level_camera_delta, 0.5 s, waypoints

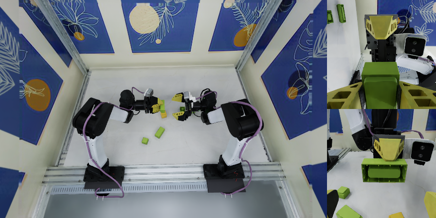R 44 689 422, -100 1 0, 0 3 100, 91. L -19 689 432, 100 1 -1, 1 -100 3, 31. Camera 851, -1 86 51, 100 1 0

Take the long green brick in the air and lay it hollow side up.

R474491511505501503501 L500500500500500500490
